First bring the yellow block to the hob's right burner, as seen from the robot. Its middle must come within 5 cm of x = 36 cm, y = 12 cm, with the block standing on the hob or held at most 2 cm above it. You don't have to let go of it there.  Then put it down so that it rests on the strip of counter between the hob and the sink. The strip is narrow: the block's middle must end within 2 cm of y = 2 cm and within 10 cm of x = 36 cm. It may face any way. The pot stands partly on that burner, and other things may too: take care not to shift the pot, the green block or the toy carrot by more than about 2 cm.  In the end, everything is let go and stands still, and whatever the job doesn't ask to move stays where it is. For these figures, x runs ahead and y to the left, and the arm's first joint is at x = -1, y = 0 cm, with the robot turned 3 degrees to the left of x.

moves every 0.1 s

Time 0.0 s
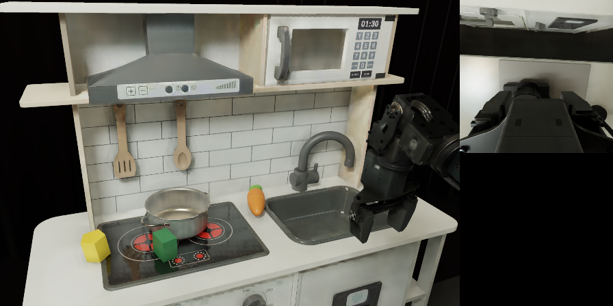C522 R553568357499599510409504459051

R490501503
R480503507501500500500
R461504510501496500500
R446506512501495499500
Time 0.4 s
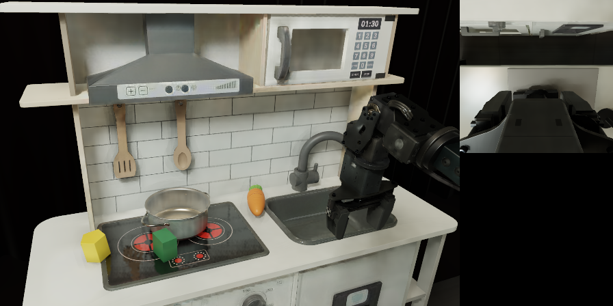C522 R544569360498599512407503464051

R436509512502491499500
R433510511503490500500
R432510511506489501500
R433510511509488501500
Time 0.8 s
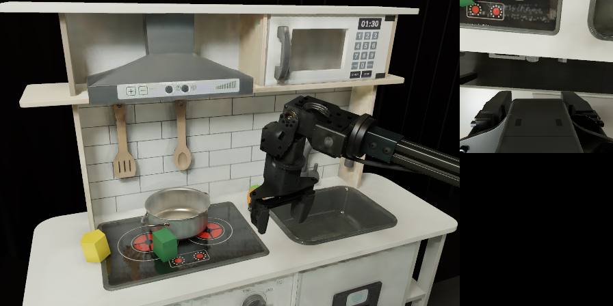C522 R519571366495598520410504456051

R433511511513485503500
R432511510515483504500
R432512509516483505500
R432512509516483507500
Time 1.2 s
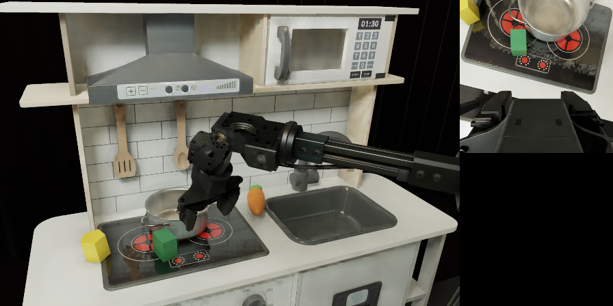C522 R493573373480590540420509440051

R434514508513485507500
R435514509511488506500
R436517510506492502500
R437520509502496499500
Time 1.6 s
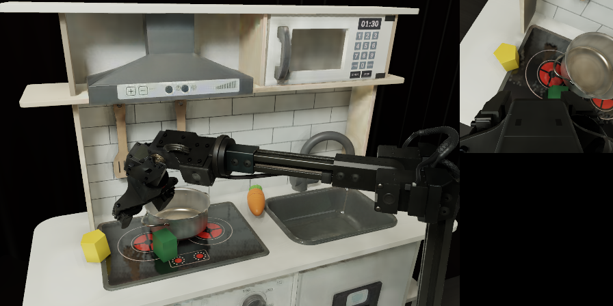C522 R468576378467581548427510432051

R444525508500497497500
R452529506498497497500
R468527508499498498500
R481525511501500499500
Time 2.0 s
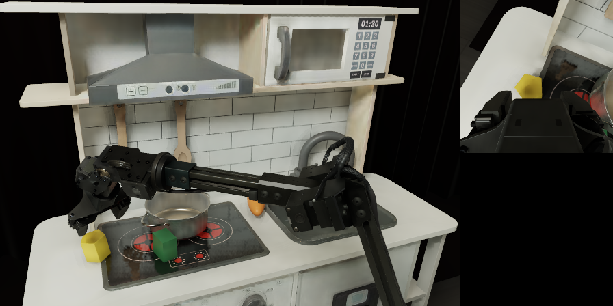C522 R452584383467581548428511432051

R492516506
R496508502
R498503500
R499503500
R499502500
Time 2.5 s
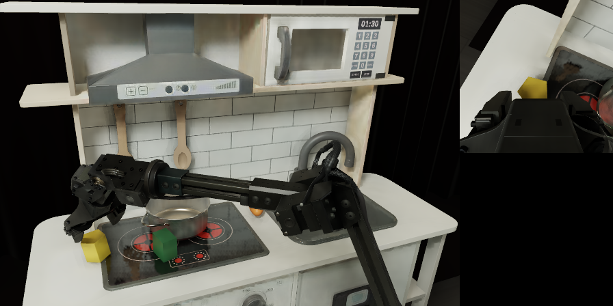C522 R451586383467581548428511431051

R499502500
R500502500
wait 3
R498510502
R496521504500500498500
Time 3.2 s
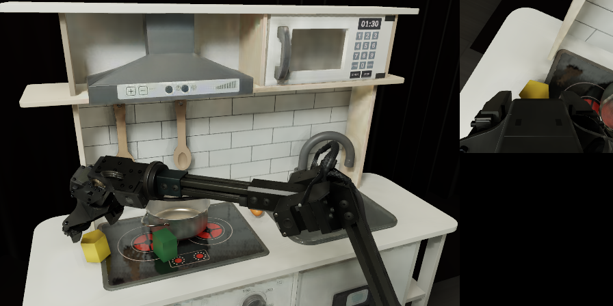C522 R449587384466581548429511431051

R495524506
R495526507
R497518506
R499513505
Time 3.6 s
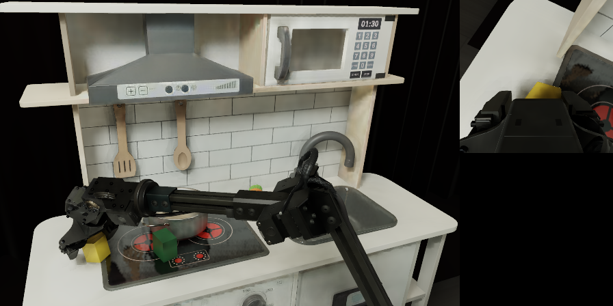C522 R447595385466581548430512430051

R500507504
R502504502
R502501502
R502500502
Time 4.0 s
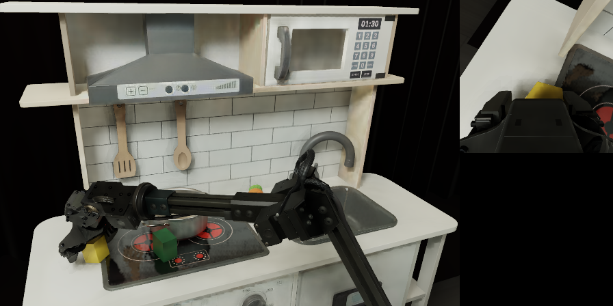C522 R446597385467581548430512430051

R502500502
R501500502
R501499503
R501500502
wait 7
R500499500500499500474
R500500500499499500474
R500500500500500500485
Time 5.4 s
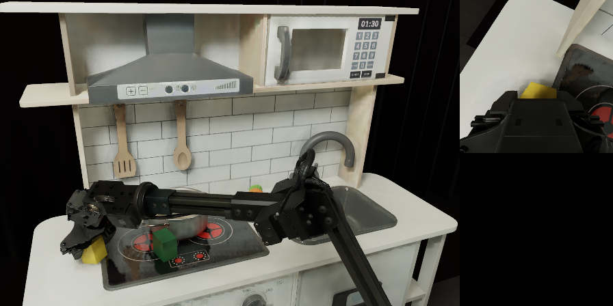C522 R447597385467581548429512430038

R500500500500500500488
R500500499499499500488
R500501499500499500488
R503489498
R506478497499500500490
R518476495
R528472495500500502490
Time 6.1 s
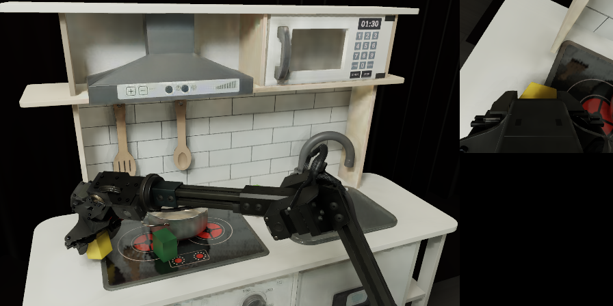C522 R451592384469583547429513430038

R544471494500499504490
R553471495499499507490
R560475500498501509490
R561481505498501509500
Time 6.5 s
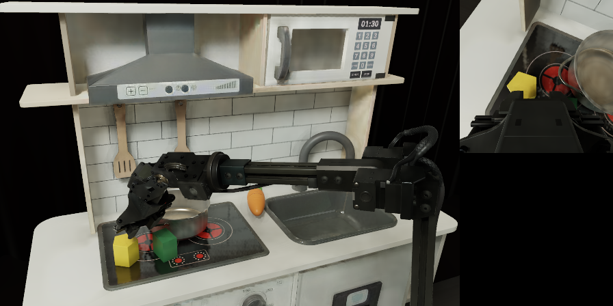C522 R472585383462581544430505429026

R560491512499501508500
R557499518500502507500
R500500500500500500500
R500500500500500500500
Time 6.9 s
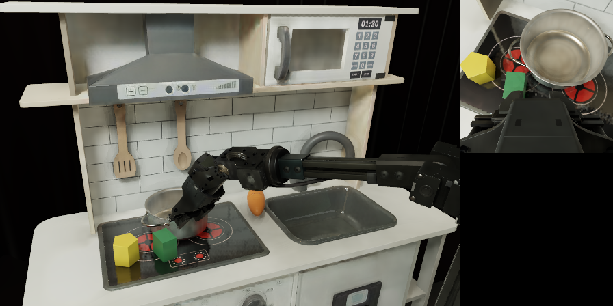C522 R486584388459580544428501431026

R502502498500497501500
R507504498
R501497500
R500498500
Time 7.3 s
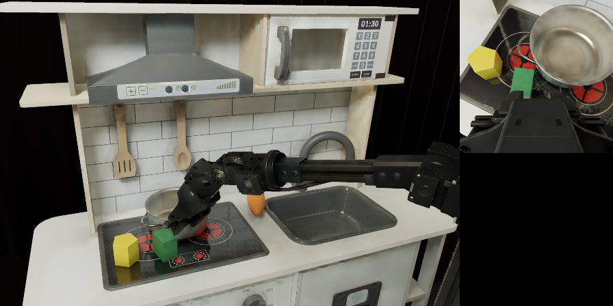C522 R486586386458581542430501429026

R500498500
R492497498501500501525
R485497497500500501525
R470498493500500501515
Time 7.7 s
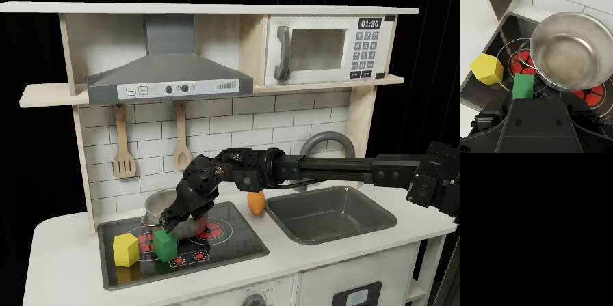C522 R484584387457579544428500431049

R459498490501501501500
R453504486
R455508486499497499500
R465511490
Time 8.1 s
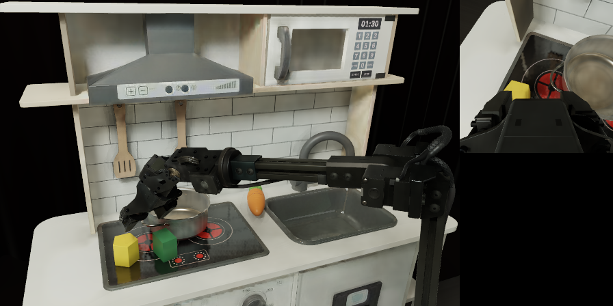C522 R468583385456578545427499431050

R475512493
R486509494
R493505494
R496501494
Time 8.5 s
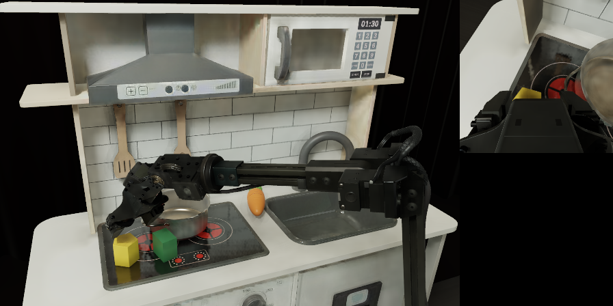C522 R464586385457579544428499431050

R497501495
R497501495
R497502494
R498501496
R498501497
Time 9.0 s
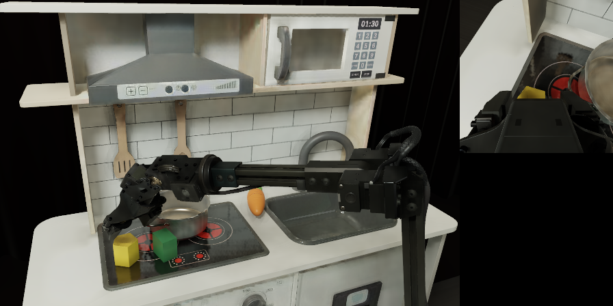C522 R464586384457579544428499430050

hold
hold
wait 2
R498508500
R495515499
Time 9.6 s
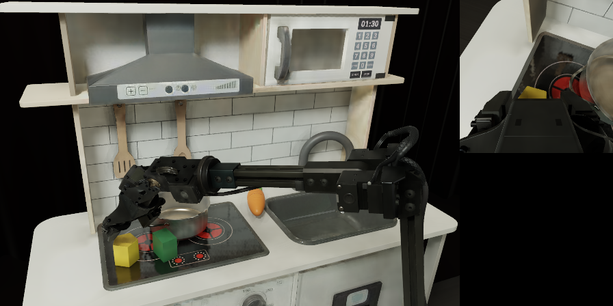C522 R463587384457579544428499431050

R495520499
R497522499
R498518499
R499515499
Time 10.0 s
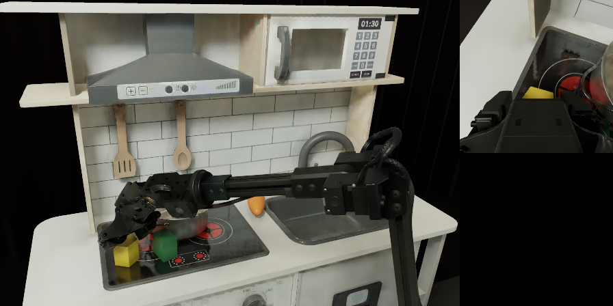C522 R461593384456578545428499431050

R500509499
R501505499
hold
hold
hold
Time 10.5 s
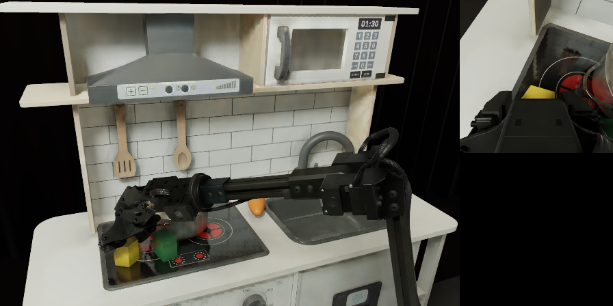C522 R461594384457578544428499431050

R500503500500499500475
R500505499500499500475
R500503500500500500486
R501503501500500500488
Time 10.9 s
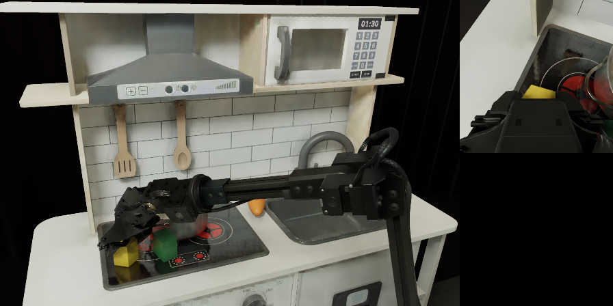C522 R461594384455578545428499430038

R501503499500500499488
R501503500500500499488
R500490497499500500490
R499478493499501501490
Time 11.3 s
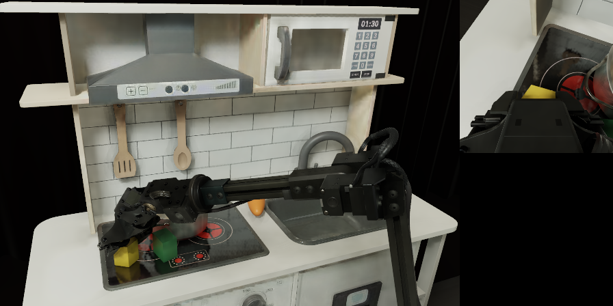C522 R461594384457579545428500431038

R506472496
R513473498500500500490
R524469501
R533470503
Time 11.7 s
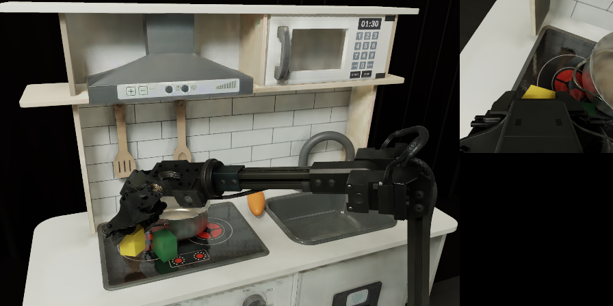C522 R466586380457579543429500429038

R542475509501500503490
R549482515501501504490
R554493523502502504490
R555500527502502503490
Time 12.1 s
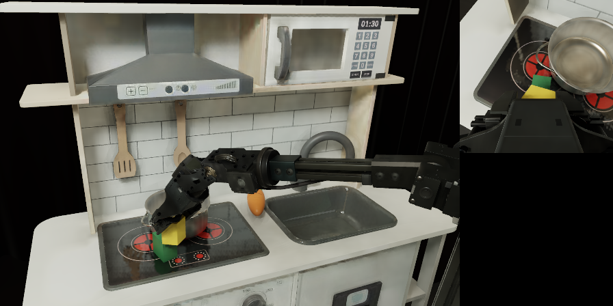C522 R483583384454579542432499427038

R552509532501504502490
R547514536501505502490
R537518535501504501490
R529520533500504500490
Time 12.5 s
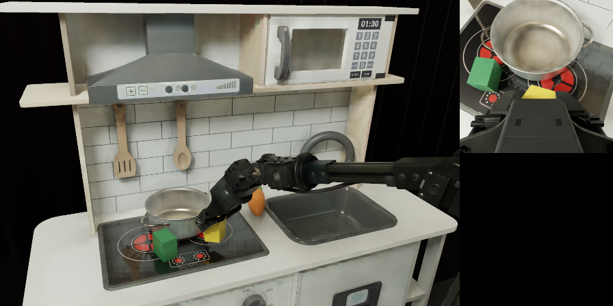C522 R498589395453577543431499427038

R520513525500503500490
R515511519499503499490
R509504511
R506501507
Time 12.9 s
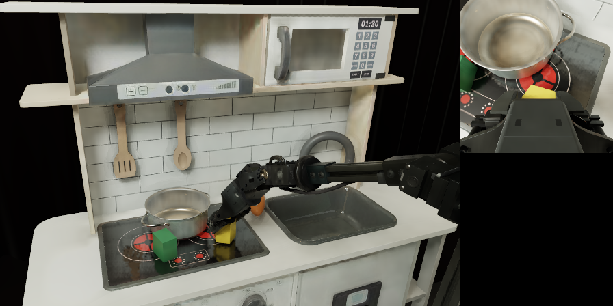C522 R501593400455579542430499428038

R504498506
R503497505
R504497505
R504498505
R503498503
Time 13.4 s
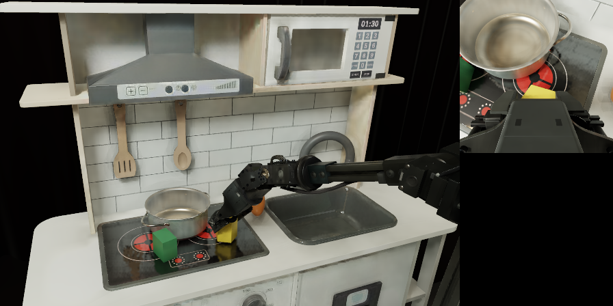C522 R502593400455579543430499429038

R502499502
hold
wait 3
R505489502501500501490
R510479504501499502490
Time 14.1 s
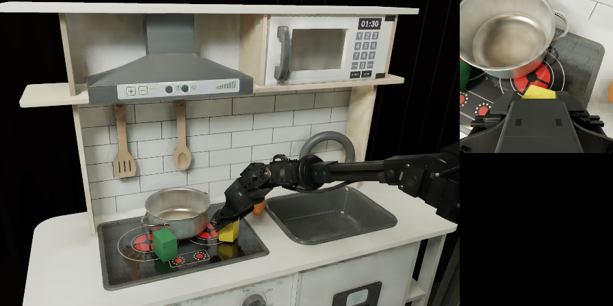C522 R504593401455579542430499428038

R521480508501502501490
R529482513502506501490
R535492515501511500490
R537498517501515500490
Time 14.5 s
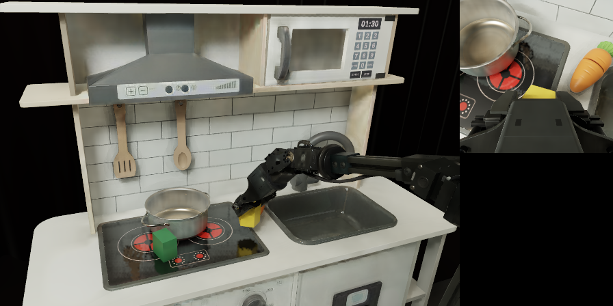C522 R514588406458578547424499435038

R529506514500511500490
R523510511499507500490
R515515506499503500490
R509518503
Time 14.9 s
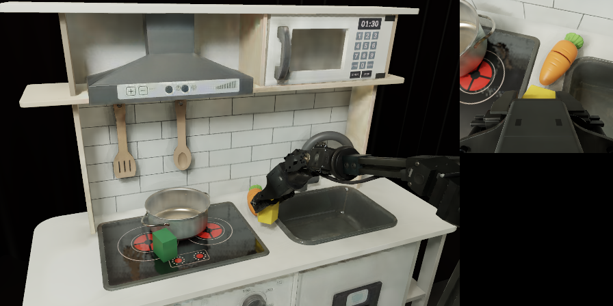C522 R522590410462576552419499442038

R504516500
R502511500
R500506500
R501503500
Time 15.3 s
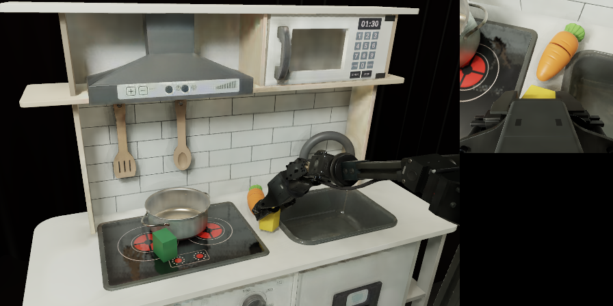C522 R523594411462577552419499442038

hold
R500502499
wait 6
R500499499500500500514
R500500499499500500514
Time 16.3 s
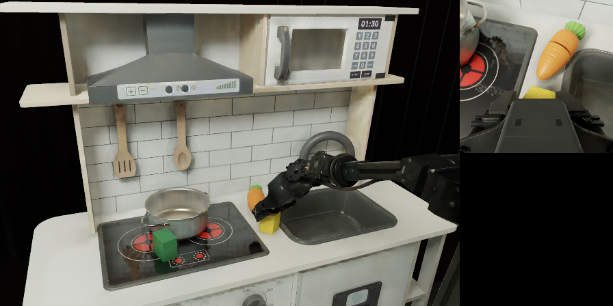C522 R523594411462577551419499442045

R500499500500500500510
hold
R503487496501500500500
R507473493503499501500
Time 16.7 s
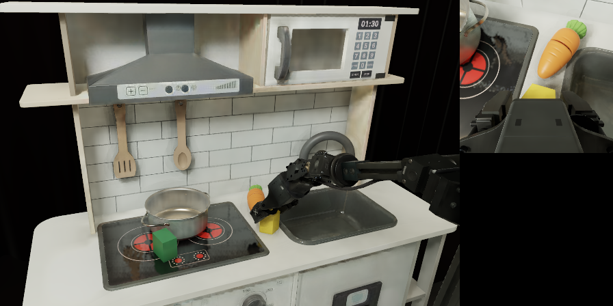C522 R523593409462578550419498441050

R512467481502500501500
R518466470501501500500
R516472471
R513481476
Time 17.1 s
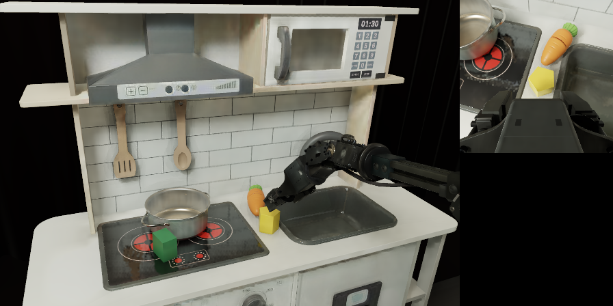C522 R528582400461577551420499441050

R508491487
R504496495
R502499499
hold
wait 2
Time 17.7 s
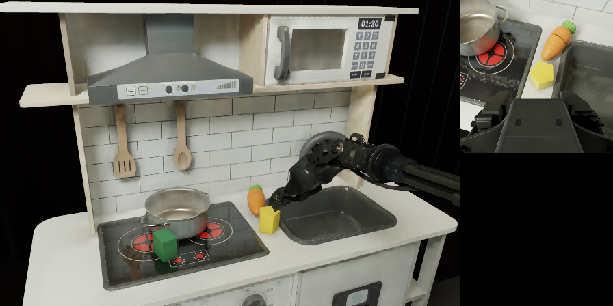C522 R530580398461576552419499441050

hold
hold
hold
hold
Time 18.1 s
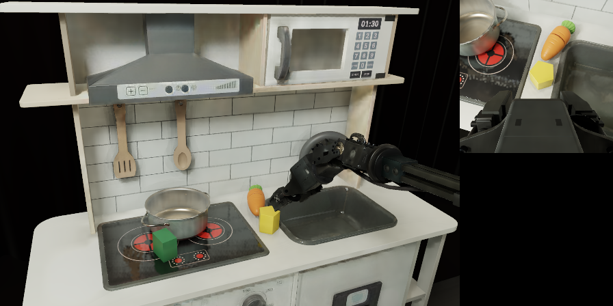C522 R530580398462576552419499441050

hold
hold
hold
hold
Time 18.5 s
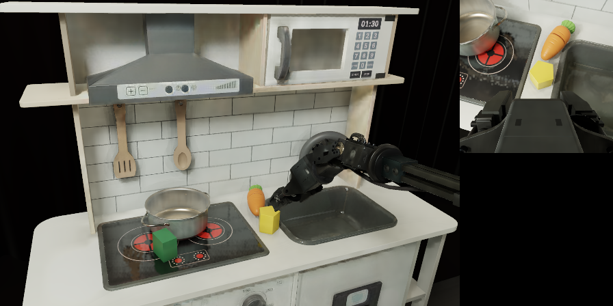C522 R530580397462576552419499441050

hold
hold
hold
hold
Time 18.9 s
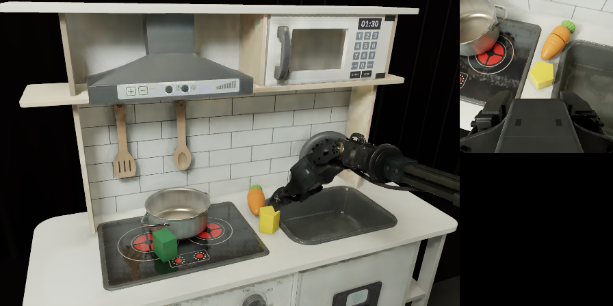C522 R530580397462576552419499441050

done
